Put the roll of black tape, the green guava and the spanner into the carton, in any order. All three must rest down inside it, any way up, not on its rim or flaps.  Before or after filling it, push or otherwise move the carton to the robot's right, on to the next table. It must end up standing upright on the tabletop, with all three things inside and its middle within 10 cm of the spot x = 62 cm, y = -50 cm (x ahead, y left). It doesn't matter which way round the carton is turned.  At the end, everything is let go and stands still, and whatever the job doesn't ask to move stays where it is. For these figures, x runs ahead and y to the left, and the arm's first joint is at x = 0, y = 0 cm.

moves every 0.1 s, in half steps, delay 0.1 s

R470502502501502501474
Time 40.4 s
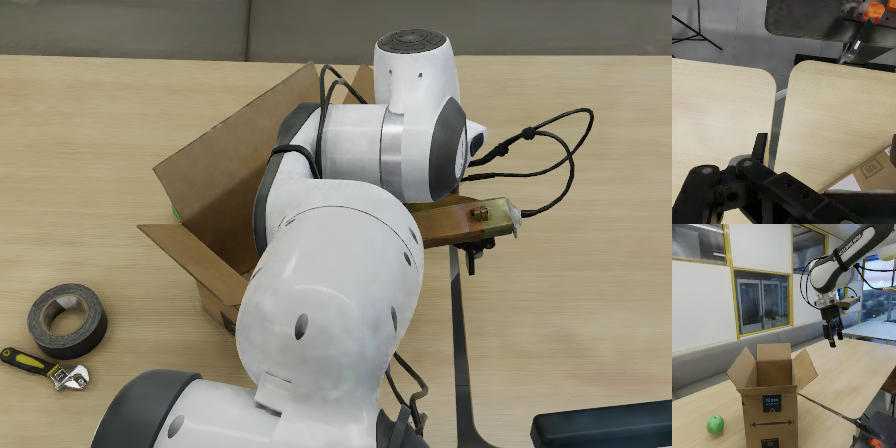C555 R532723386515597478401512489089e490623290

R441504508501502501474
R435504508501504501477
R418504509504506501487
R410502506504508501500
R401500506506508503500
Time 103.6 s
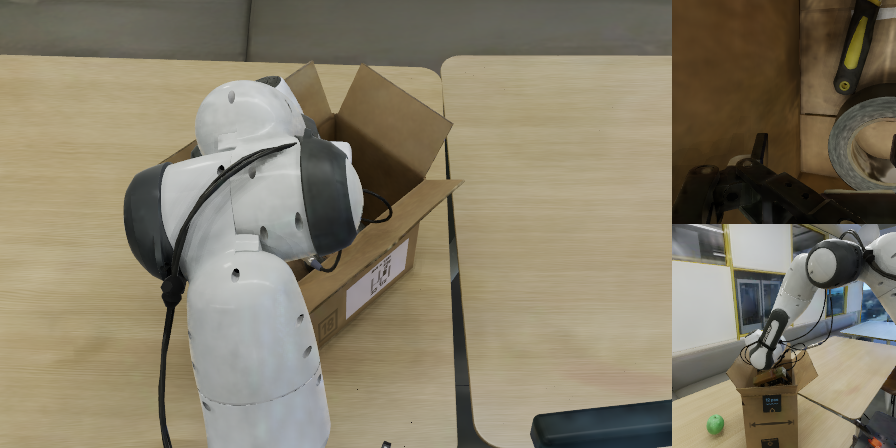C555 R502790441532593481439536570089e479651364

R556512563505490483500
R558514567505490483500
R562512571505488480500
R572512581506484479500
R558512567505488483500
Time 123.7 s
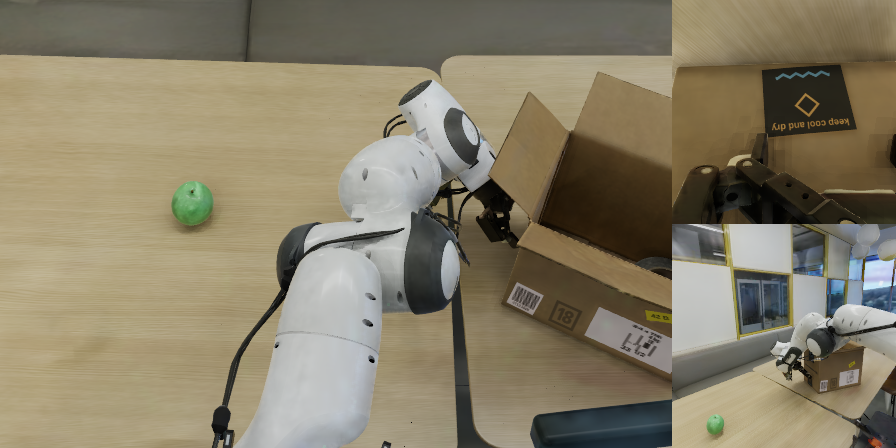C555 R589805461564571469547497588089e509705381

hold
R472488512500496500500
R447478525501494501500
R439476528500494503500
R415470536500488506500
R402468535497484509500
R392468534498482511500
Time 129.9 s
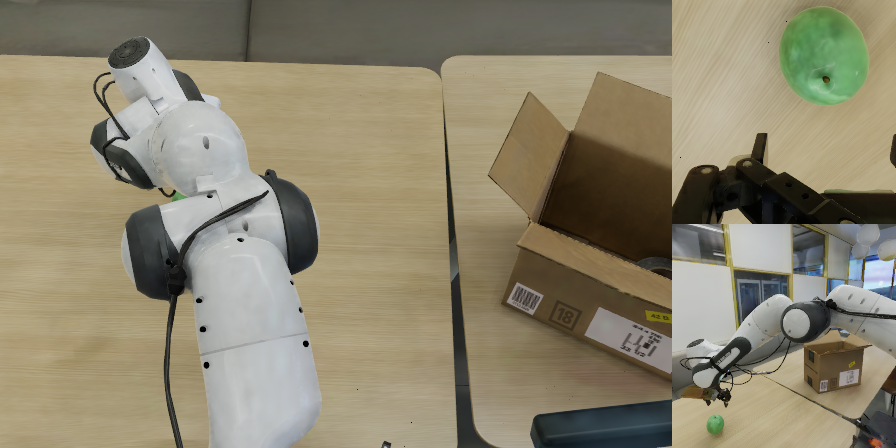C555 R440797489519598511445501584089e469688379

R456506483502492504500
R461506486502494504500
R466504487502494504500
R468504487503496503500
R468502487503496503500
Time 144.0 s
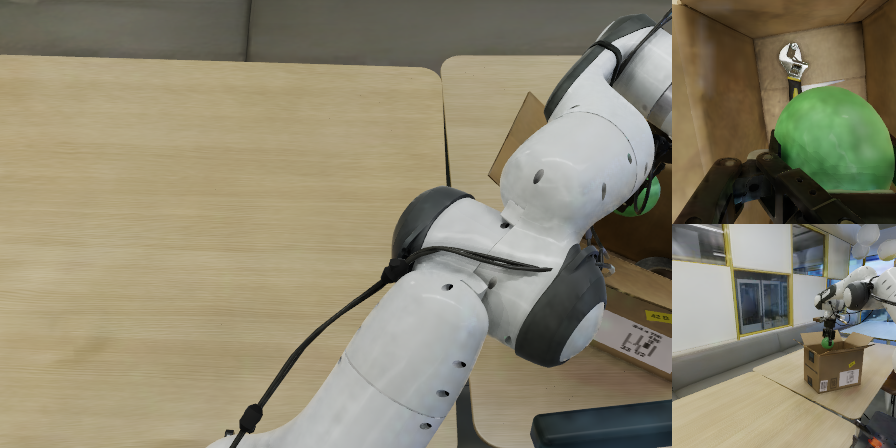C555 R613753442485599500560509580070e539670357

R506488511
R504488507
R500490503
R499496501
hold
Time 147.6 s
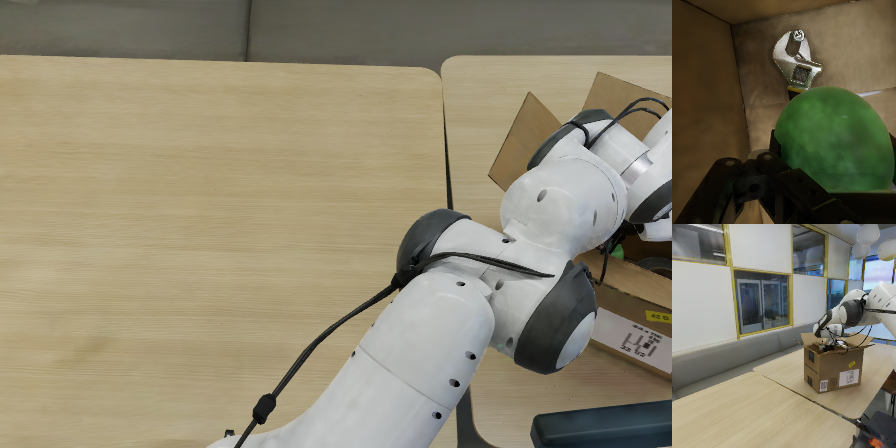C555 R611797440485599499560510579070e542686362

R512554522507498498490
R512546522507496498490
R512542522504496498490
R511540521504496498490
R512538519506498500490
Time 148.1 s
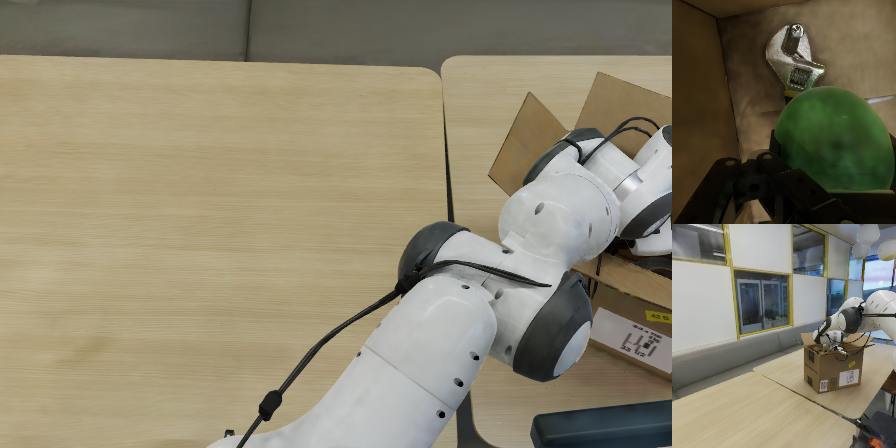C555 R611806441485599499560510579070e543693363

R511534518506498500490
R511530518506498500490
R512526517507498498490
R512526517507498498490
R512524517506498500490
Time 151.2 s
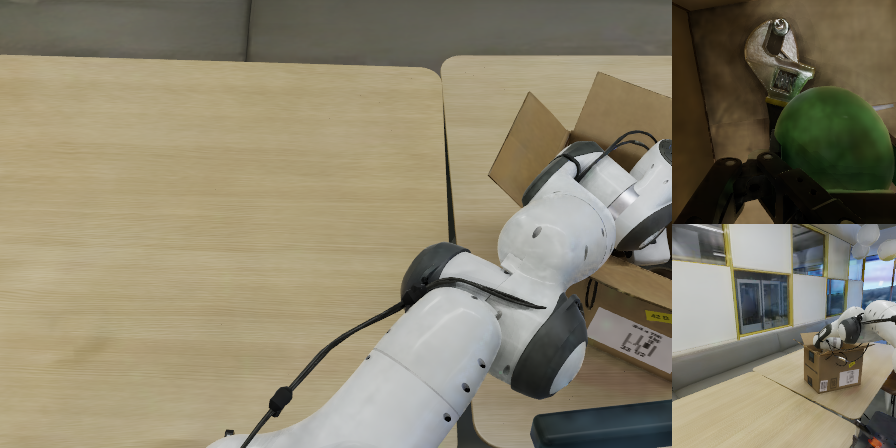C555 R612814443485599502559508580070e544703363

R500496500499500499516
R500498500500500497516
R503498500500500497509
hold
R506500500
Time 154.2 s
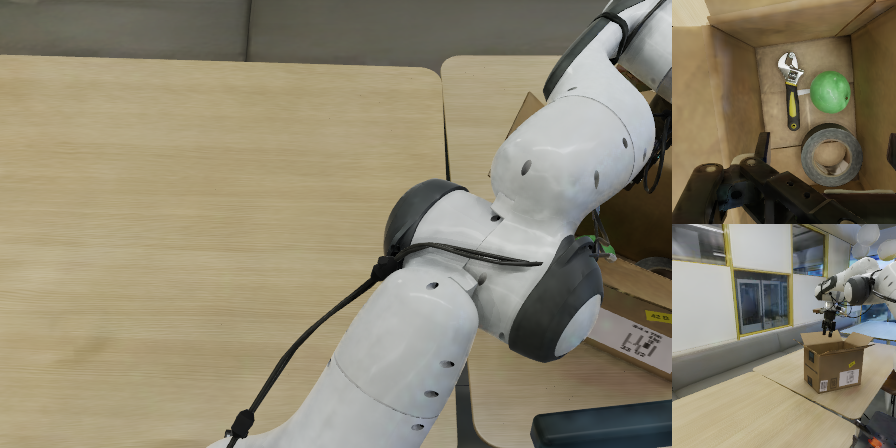C555 R611739443485599503559506581086e537665356

R510504504
R510498507
R509492508
R507488507
R504490504
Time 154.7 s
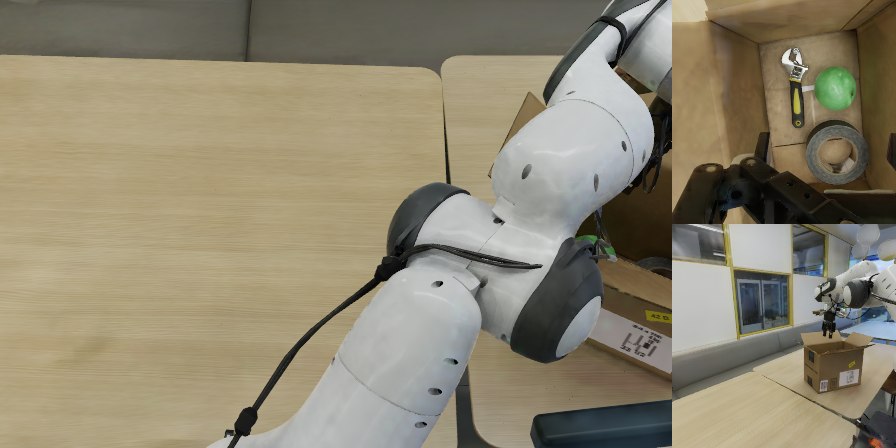C555 R612741443485599501559508580086e538667357

R500494503
hold
R496502502
R497502500
hold
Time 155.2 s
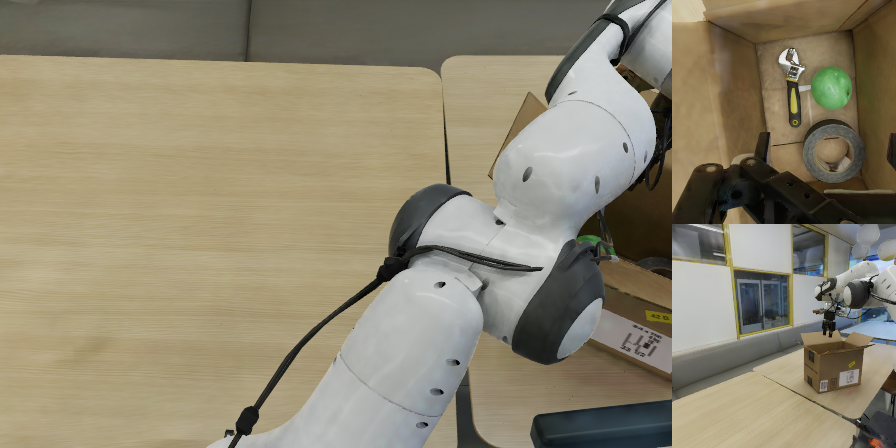C555 R612739443485599501559508580086e538668357

hold
hold
hold
hold
hold
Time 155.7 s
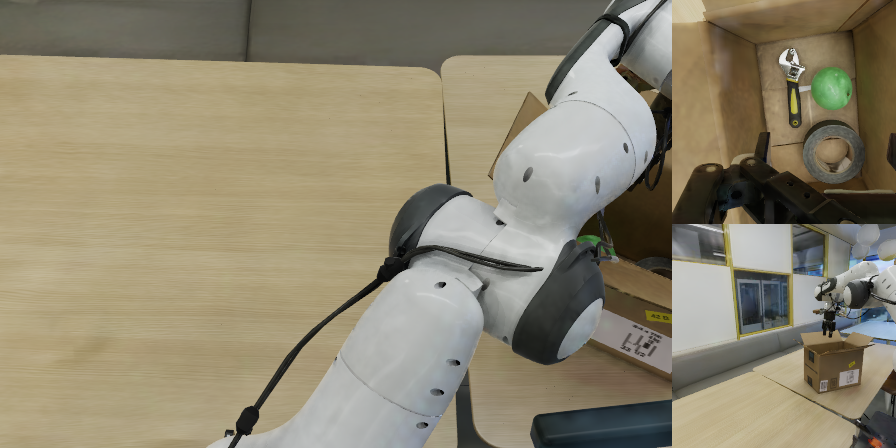C555 R612740443485599501559508580086e538668357

hold
hold
hold
hold
hold
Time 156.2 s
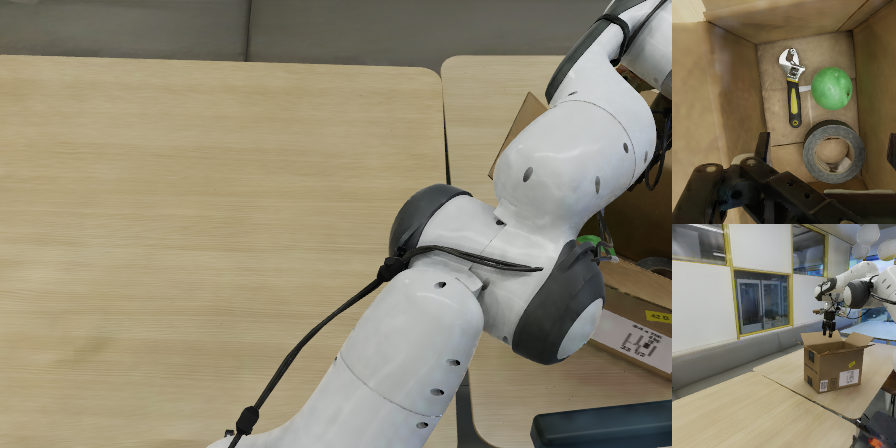C555 R612740443485599501559508580086e538668357

hold
hold
hold
hold
hold
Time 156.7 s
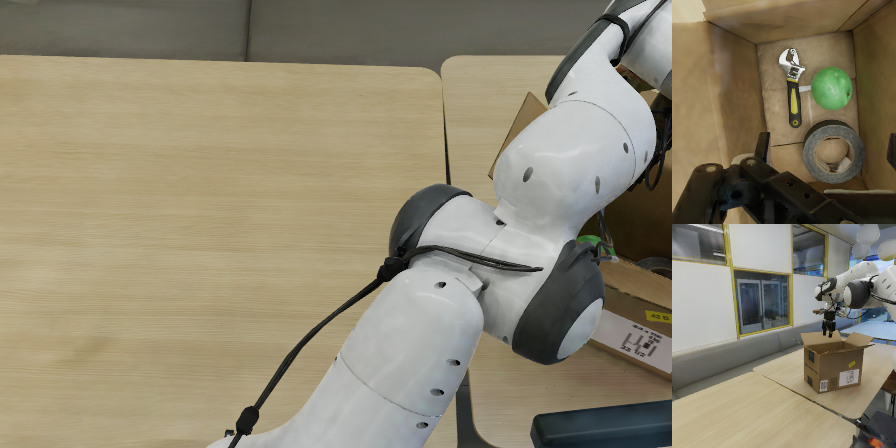C555 R612740443485599501559508580086e538668357

done
